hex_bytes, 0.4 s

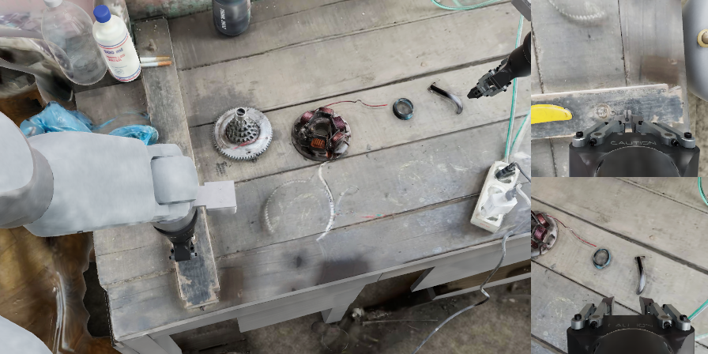R 387 873 589, -20 95 24, 77 0 64, 37. L -133 961 308, 0 100 0, 14 -1 -99, 10. Camera 1006, 0 90 43, 100 0 0

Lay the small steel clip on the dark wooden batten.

800800800800800800A177FE7FB877800800800FFF
